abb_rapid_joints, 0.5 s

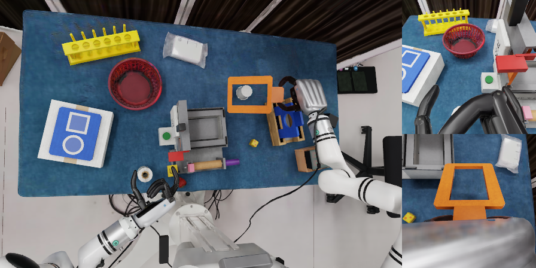R joints 84 -67 -18 -99 -15 59 -7, 528 -200 197, 13 49 -86, 99 3 17, 49, tips -13 92 126, -29 132 148, -26 72 85, -38 80 64, -56 81 57. L joints -36 -71 29 -105 112 89 106, 291 197 213, 76 8 -64, 10 -99 0, 92, tips 31 76 130, 46 158 138, 41 79 83, 54 82 67, 68 86 54. Camera 348 258 949, 6 -25 -97, 0 -97 25
T_ROB_R: MoveAbsJ [83.7,-66.8,-18.4,-99.4,-15.2,58.9,-7.2], vmax, fine, tool0;
T_ROB_R: g_MoveTo 48.9;
T_ROB_R: Set_thumb [-12.7,92.1,125.5];
T_ROB_R: Set_index [-28.6,131.9,147.6];
T_ROB_R: Set_middle [-25.9,71.6,85.4];
T_ROB_R: Set_ring [-37.6,79.9,64.4];
T_ROB_R: Set_little [-55.8,81.0,57.0];
T_ROB_L: MoveAbsJ [-36.3,-71.2,28.9,-104.8,112.1,89.0,106.4], vmax, fine, tool0;
T_ROB_L: g_MoveTo 91.7;
T_ROB_L: Set_thumb [31.3,76.3,129.9];
T_ROB_L: Set_index [46.5,157.9,137.5];
T_ROB_L: Set_middle [40.5,79.1,83.0];
T_ROB_L: Set_ring [53.7,81.6,66.8];
T_ROB_L: Set_little [68.0,85.5,54.2];

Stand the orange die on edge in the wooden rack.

T_ROB_R: MoveAbsJ [90.3,-62.5,-26.6,-97.1,-10.6,59.8,-20.6], vmax, fine, tool0;
T_ROB_R: g_MoveTo 24.1;
T_ROB_R: Set_thumb [-12.8,91.6,126.1];
T_ROB_R: Set_index [-28.7,131.4,147.5];
T_ROB_L: g_MoveTo 97.9;
T_ROB_L: Set_thumb [31.1,77.1,129.5];
